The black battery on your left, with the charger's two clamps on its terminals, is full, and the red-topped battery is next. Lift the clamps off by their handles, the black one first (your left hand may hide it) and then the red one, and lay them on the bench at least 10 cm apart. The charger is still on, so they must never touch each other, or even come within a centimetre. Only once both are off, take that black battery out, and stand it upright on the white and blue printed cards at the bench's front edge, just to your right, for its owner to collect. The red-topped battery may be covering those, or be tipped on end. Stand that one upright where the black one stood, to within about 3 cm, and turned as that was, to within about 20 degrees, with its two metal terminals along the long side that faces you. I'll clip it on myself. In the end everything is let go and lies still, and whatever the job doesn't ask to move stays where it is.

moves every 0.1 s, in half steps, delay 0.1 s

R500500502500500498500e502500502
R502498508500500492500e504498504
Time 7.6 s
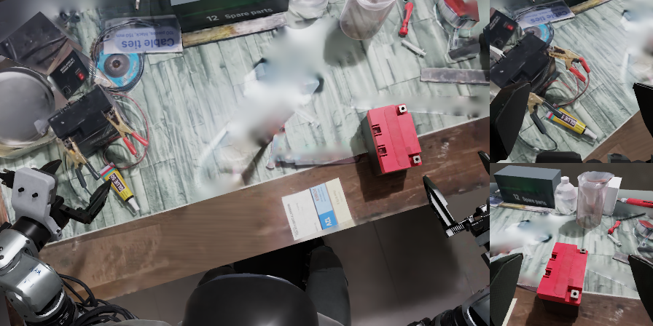C581 R568666270461528588592504539082e560675203 L433670270533559573592495462082e429669209

R505494520503498480500e510496509
R508488533506498466500e515492515
R509484543511498457500e519490521
R509478551513496447500e521486525
R507470558516494437500e524482530
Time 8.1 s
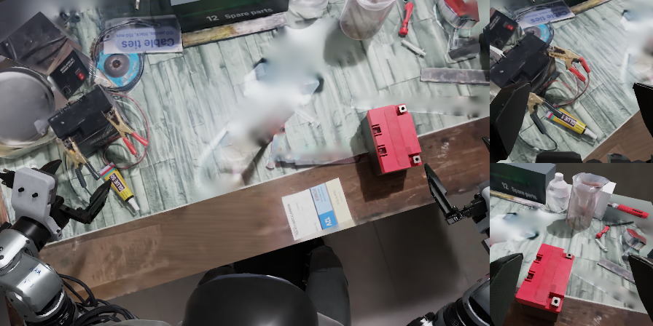C581 R568665274464531588591489541082e562674205 L433670270533559573592495462082e429669209

R500462564520492429500e528478532
R490456568523488421500e528474534
R478450571527484413500e530470536
R466444570532480408500e530466538
R450446565534474404500e528462536
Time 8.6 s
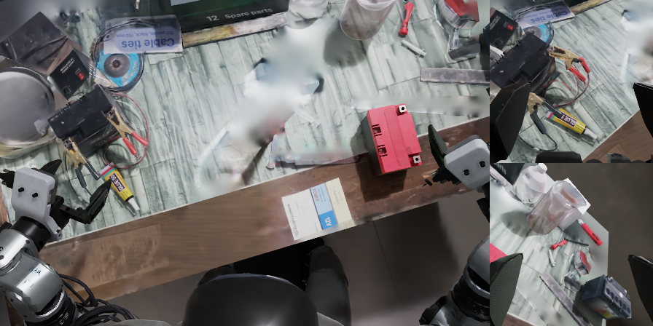C581 R567656290476533591562434541082e568669213 L433670270533559573592495462082e429669209

R434450558536468402500e528460536
R421462549536462400500e526456534
R412478537532456400500e524454531
R406500524528450397500e522450529
R411524513522446399500e521448525
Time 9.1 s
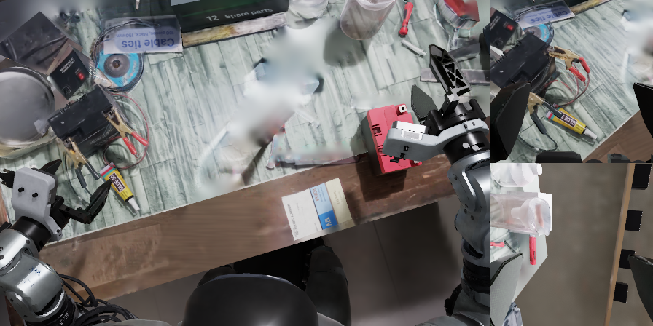C581 R551649301472529591488404527082e574659220 L433670270533559573592495462082e429669209

R422548499514444403500e517448521
R441570488506444406500e515448517
R465588478497444410500e513450513
R494600468489448415500e512450509
R520604459481454421500e510454507
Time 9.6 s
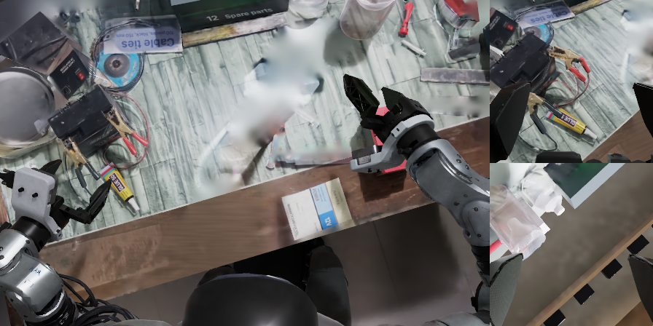C581 R537662299461550577422437501082e578648224 L433670270533559573592495462082e429669209

R545600455476462426500e508456502
R563588452472468434500e506458502
R575576450471476442500e504462498
R581560451471482448500e502466498
R579546455475488456500e502472496
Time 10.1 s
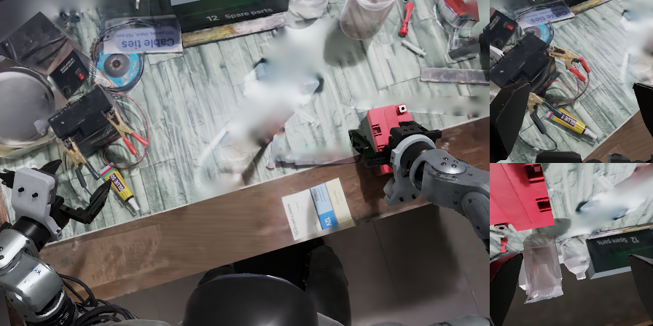C581 R547683287475581553403481483082e580639224 L433670270533559573592495462082e429669209

R570530464478494465500e502476498
R558516473483498475500e500482498
R539504488491500485500e500488498
R524496499498500492500e500494498
R512490509
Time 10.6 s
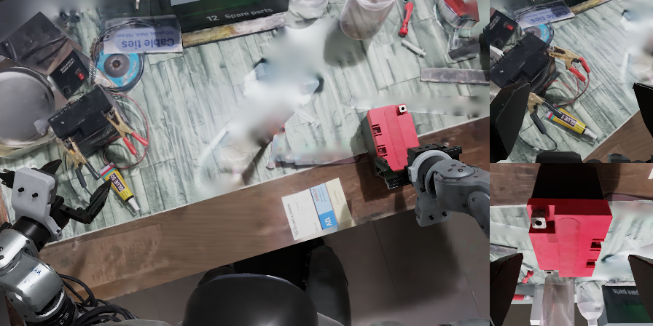C581 R558690278490592537402497479082e580635224 L433670270533559573592495462082e429669209

R509486513506502498500
R505484514506502498500
R505484514506502498500
R505484514506502498500
R505488512506502500500
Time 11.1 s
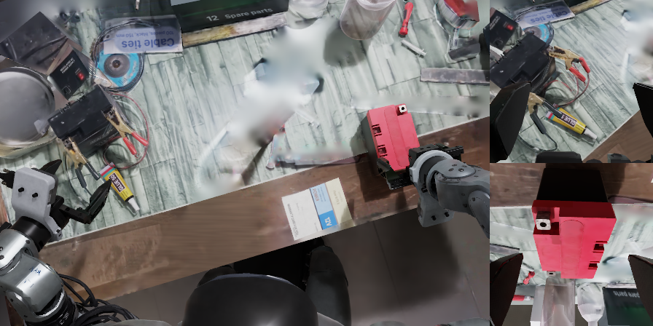C581 R559690278491592537402499478082e580635224 L433670270533559573592495462082e429669209

R504492508
R502494506
hold
hold
hold
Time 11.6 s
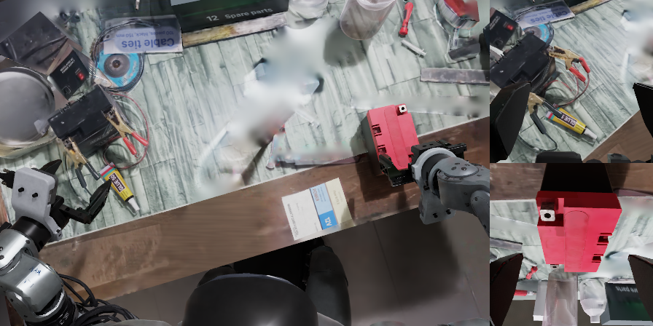C581 R560689279491591539402499479082e580635224 L433670270533559573592495462082e429669209

R497508510
R497518520502500500500
R494536528
R496550530502498498500
R494558532
R498562530
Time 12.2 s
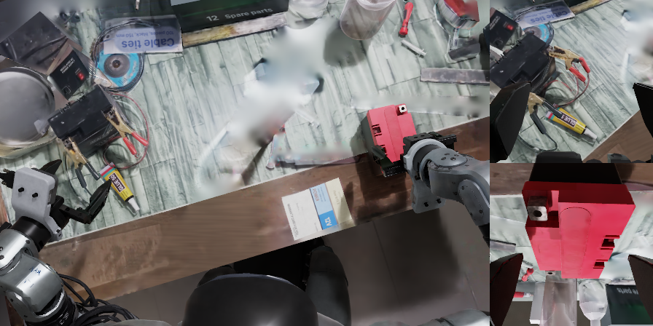C581 R558695284490591541402499479082e578640228 L433670270533559573592495462082e429669209

R498556526
R501552522
R501538516
R499530512
R498516506500500500460
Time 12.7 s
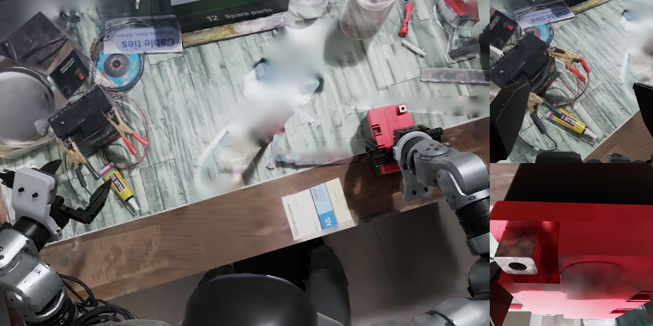C581 R558705289491591541402499480082e575647232 L433670270533559573592495462082e429669209

R496508504500498500460
R500502502500500498460
R500502502500498498460
R498502502500498498460
R498490502
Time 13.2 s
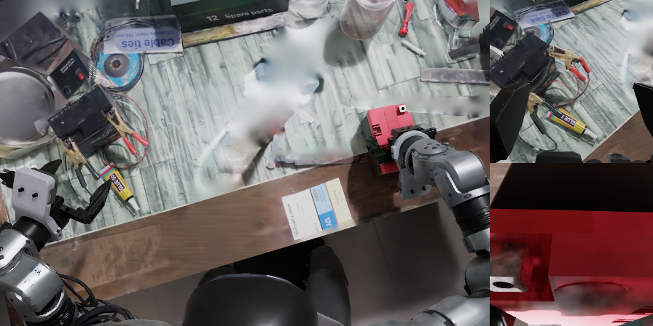C581 R558707290490591541402499479070e574648233 L433670270533559573592495462082e429669209

R498480502
R498466502e506470502
R500454504e508464502
R495448512506500500490
R484440525512500505490
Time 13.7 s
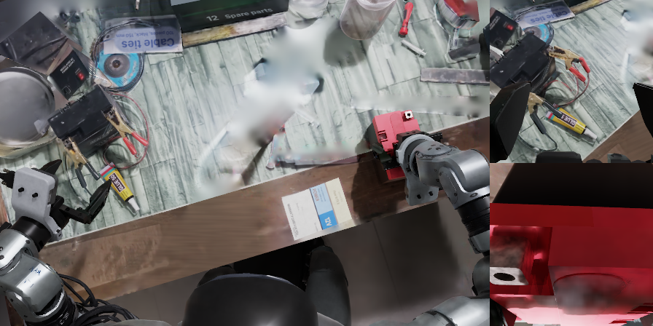C581 R560706286494593535402501480069e575645233 L433670270533559573592495462082e429669209

R482446529514498507490
R488456529514498505490
R492466530514500503490
R490468529514500503490
R490466529514500503490
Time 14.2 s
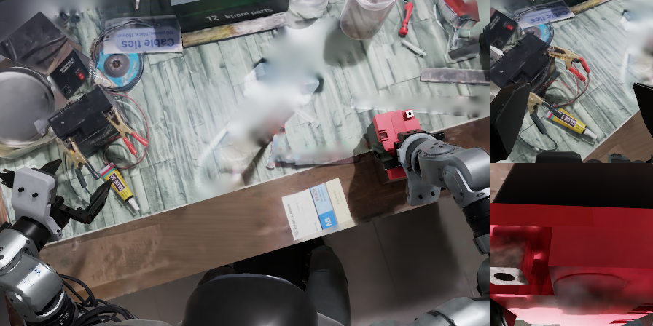C581 R559703286493594535402500479069e576643233 L433670270533559573592495462082e429669209

R490466529514498503490
R490472525512498503490
R493482518508500502490
R498492508
R500496502
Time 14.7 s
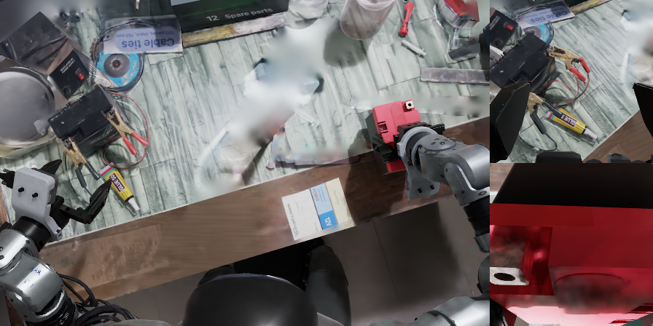C581 R558699289492592539402500479069e575642233 L433670270533559573592495462082e429669209

hold
hold
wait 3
R488498503500510500490
R478496507500518500490
R457496509500530502490
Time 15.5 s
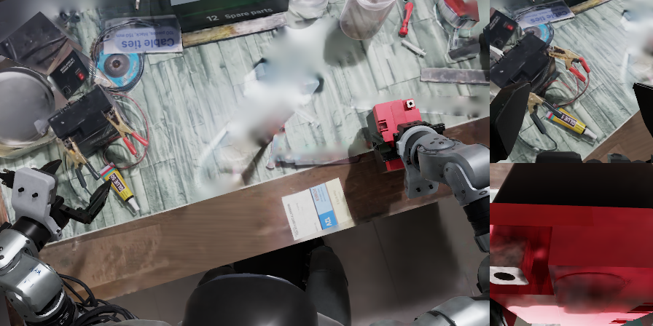C581 R558699290494591541402502483069e575643234 L433670270533559573592495462082e429669209

R447496509498536504490
R439494510498542504490
R439490512500544504490
R439492512500546502490
R437492510498546502490
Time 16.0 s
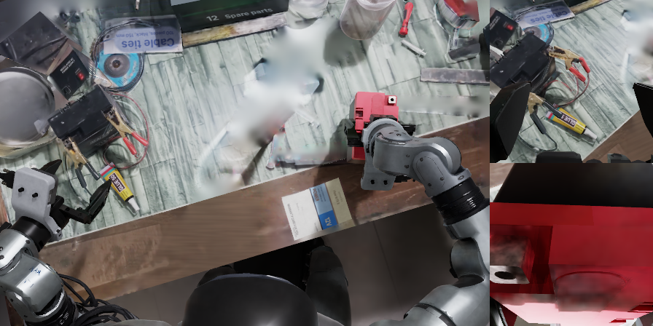C581 R547698293506591541401501513069e569649239 L433670270533559573592495462082e429669209

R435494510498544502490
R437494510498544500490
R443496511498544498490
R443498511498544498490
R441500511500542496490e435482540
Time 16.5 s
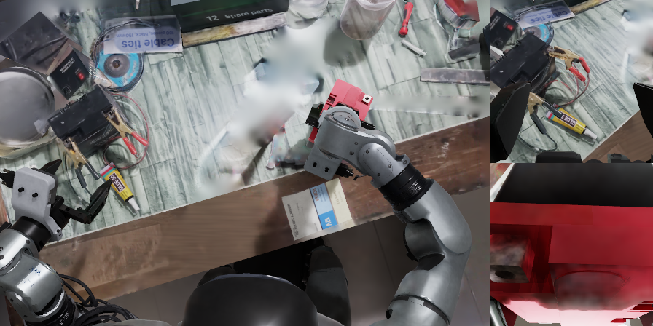C581 R535696295518592536411499545069e558655245 L433670270533559573592495462082e429669209

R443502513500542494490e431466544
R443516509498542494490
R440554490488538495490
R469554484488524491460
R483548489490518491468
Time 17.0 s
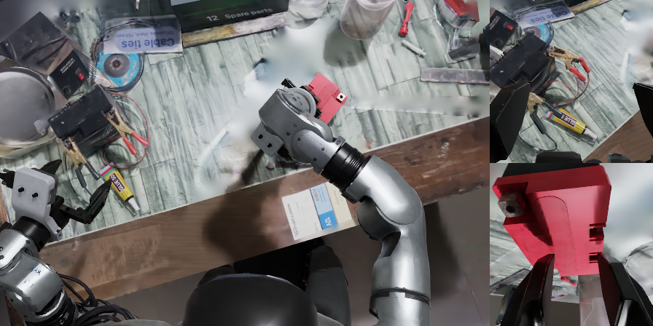C581 R520694300529591530434496575026e541651254 L433670270533559573592495462082e429669209

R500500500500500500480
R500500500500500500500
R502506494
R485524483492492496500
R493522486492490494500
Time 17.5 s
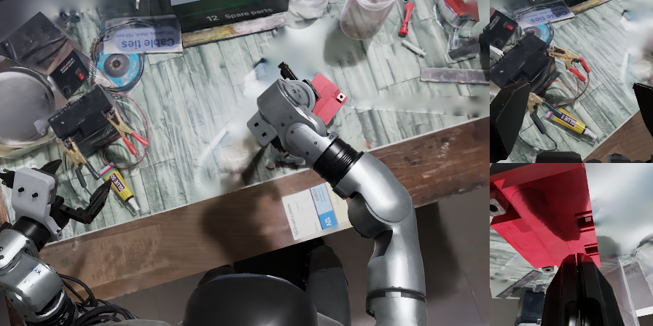C581 R521693302530591529443493582000e538650254 L433670270533559573592495462082e429669209

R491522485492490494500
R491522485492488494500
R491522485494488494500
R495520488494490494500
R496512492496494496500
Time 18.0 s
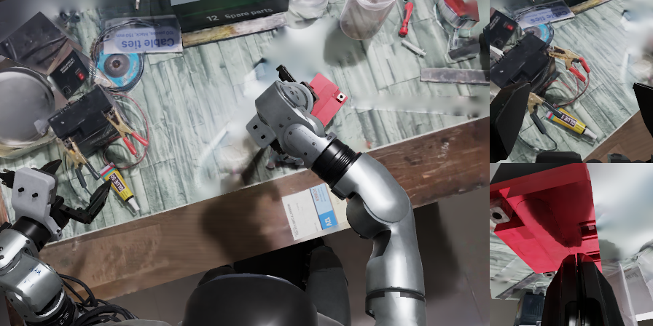C581 R520694301530591527441495581000e537650254 L433670270533559573592495462082e429669209

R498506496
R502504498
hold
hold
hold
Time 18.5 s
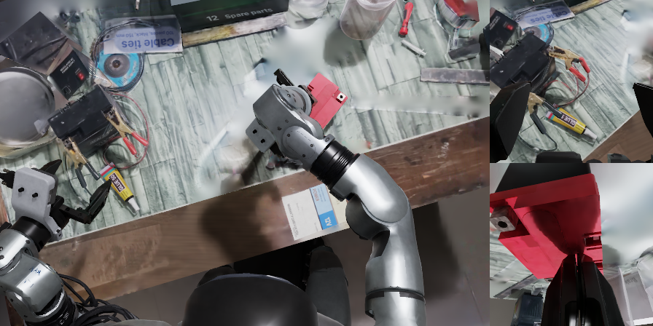C581 R520696300531591527440497580000e538650254 L433670270533559573592495462082e429669209

hold
R510486497500498500519
R519472491500498500519
R537458484500490502539
R547458477498482502527
R561464478498474502540
R559470480498468502527
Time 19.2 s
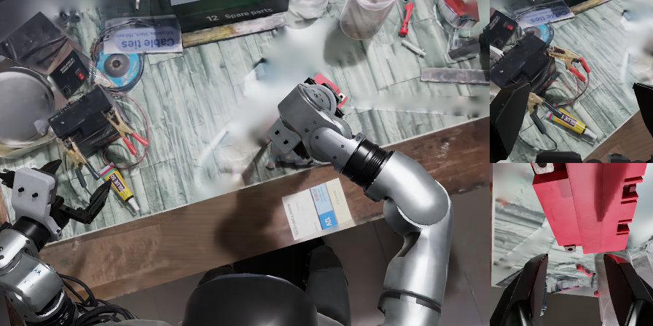C581 R528689300531591529437496578042e548645254 L433670270533559573592495462082e429669209

R551478485498470504514e570456472
R551476487498468506514e564450468
R559482483496466504513
R559488483496466504508
R559484485496464504500
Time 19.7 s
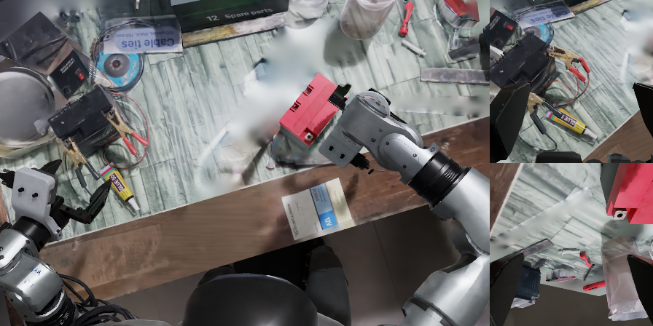C581 R546683296523591534421497561081e565635246 L433670270533559573592495462082e429669209

R563482488498464504500
R563480488498468504500
R563480492498470504500
R558482493500474502500
R554482495500478500500
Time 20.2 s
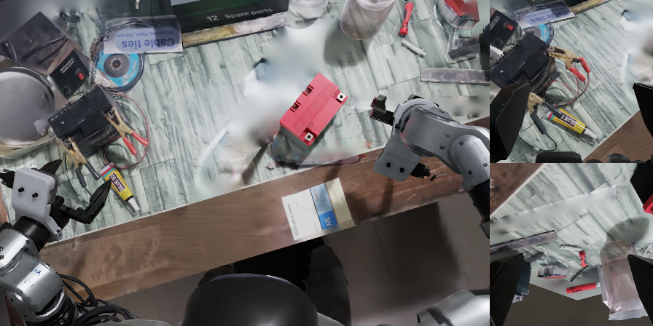C581 R559680293511593536408496539081e573629238 L433670270533559573592495462082e429669209

R544484497502482500500
R532488498502490500500
R530488500502492500500
R526488502502494500500
R528488500502494500500
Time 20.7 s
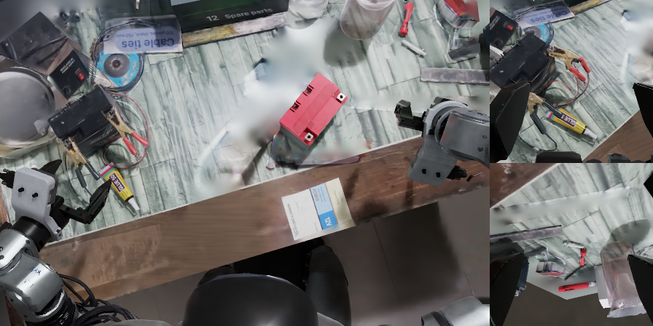C581 R565679292506593536404495528081e574627235 L433670270533559573592495462082e429669209

R526490500502496500500
R524490501502496500500
R522488501502496498500
R524488501502496498500
R518490501
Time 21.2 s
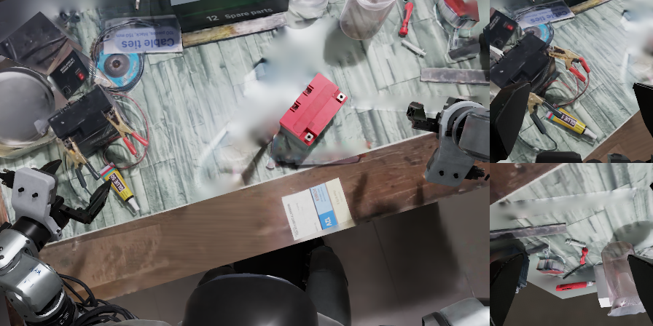C581 R569678292504593536403495523081e575626235 L433670270533559573592495462082e429669209

R514494501
R508494502
R508494502
R508494502
R506494502
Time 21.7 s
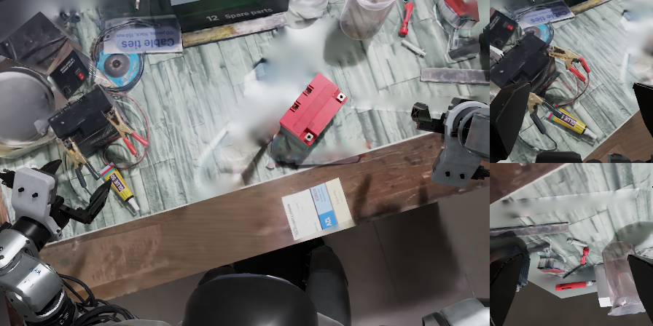C581 R571677292504593536402496521081e575626234 L433670270533559573592495462082e429669209

R506496502
R504498502
hold
hold
hold
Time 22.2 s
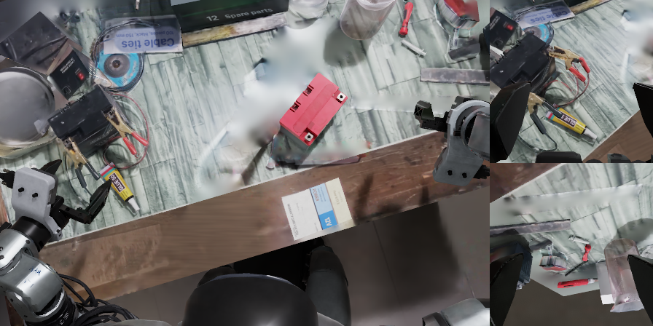C581 R572677292504593537403496522081e575626234 L433670270533559573592495462082e429669209

hold
Le500500500
L500504502e500502498
L498510504500498504500e502502496
L498516504e502504492
L498520506500498506500e505504490
L500522508500498508500e505506490
L499524510502498508500e507506488
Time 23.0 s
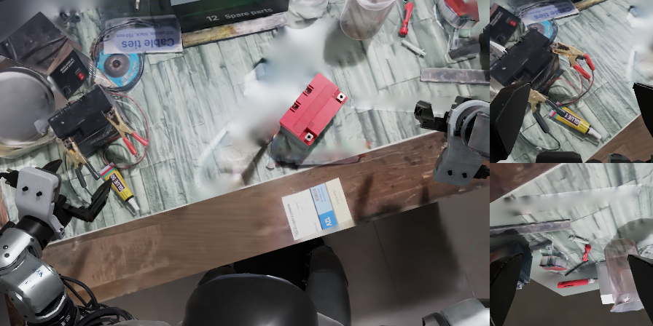C581 R572677292504593537403496522081e575626234 L432673270530560574593497464082e430669207

L501524512504498508500e507506486
L501524514506496508500e509506483
L503522516508494508500e509506483
L503522516508492506500e509506481
L505520516510490503500e511506481
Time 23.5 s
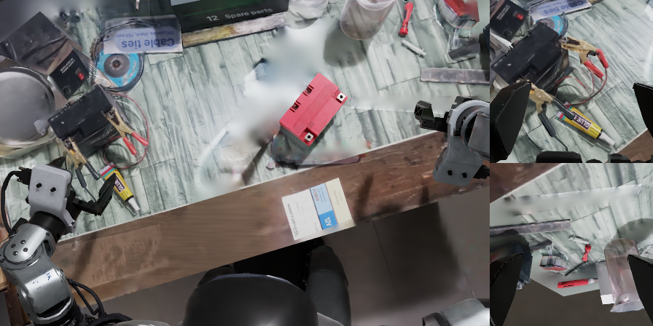C581 R572677292504593537403496522081e575626234 L431678273523561576595504468082e431671204

L505516516512488501500e511506479
L505514514514486499500e513508477
L503512514514482497500e513506477
L501510512514478495500e513506479
L499506510513476491500e513504479
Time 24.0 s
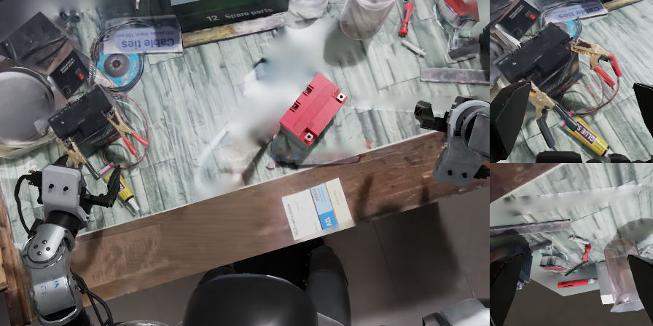C581 R572677292504593537403496522081e575626234 L431683276513555583598508479082e434672199

L496506504513472489500e513502477
L494506500511470487500e513502477
L490508495509468487500e513502477
L488508493507468484500e513502481
L489510489505466484500e513500479
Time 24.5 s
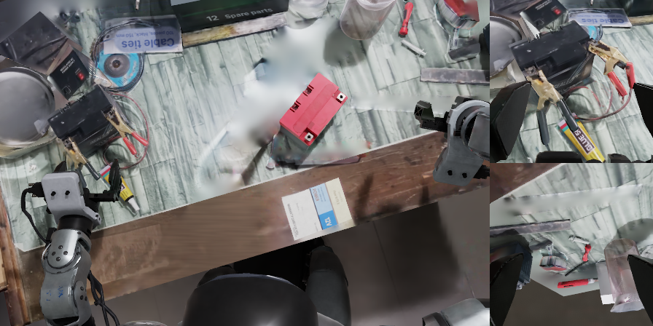C581 R572677292504593537403496522081e575626234 L428685276496548588600501505082e437673194

L487512485503466484500e513500481
L487514481501466484500e511500481
L487514479501470484500e511500483
L489514479499472486500e511498485
L489512481499476488500e509498487
